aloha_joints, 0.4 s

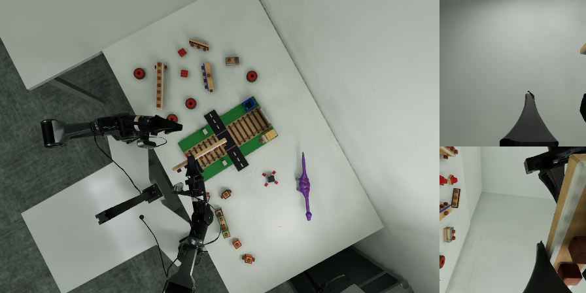R joints 43 76 -38 -44 -44 -62, 206 39 303, 32 95 4, -14 0 99, 31. L joints -17 35 -20 29 -37 59, 214 163 371, 77 -54 34, 27 -21 -94, 47. Camera 294 -5 1331, 2 4 -100, 88 -47 0
[-0.294, 0.620, -0.344, 0.507, -0.649, 1.023, 0.47, 0.751, 1.325, -0.657, -0.761, -0.775, -1.089, 0.31]

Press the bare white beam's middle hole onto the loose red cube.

[-0.221, 0.642, -0.365, 0.374, -0.498, 1.056, 0.48, 0.751, 1.325, -0.657, -0.761, -0.775, -1.089, 0.00]
